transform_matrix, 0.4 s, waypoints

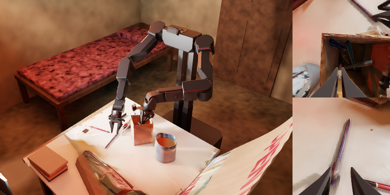R 650 -30 28, 62 36 -70, 51 -86 0, 33. L 570 153 161, 38 -10 -92, -51 -86 -12, 6. Camera 1543 1059 1255, -61 -55 -56, -67 74 0
right matrix: 0.600 0.506 0.620 0.650 0.354 -0.862 0.362 -0.030 0.718 0.002 -0.696 0.028; gripper: 0.033
left matrix: 0.777 -0.505 0.377 0.570 -0.509 -0.855 -0.097 0.153 0.371 -0.116 -0.921 0.161; gripper: 0.006

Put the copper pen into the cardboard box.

right matrix: 0.603 0.512 0.611 0.643 0.363 -0.859 0.362 -0.026 0.710 0.003 -0.704 0.015; gripper: 0.034
left matrix: 0.777 -0.517 0.360 0.567 -0.518 -0.849 -0.102 0.146 0.358 -0.107 -0.927 0.141; gripper: 0.004
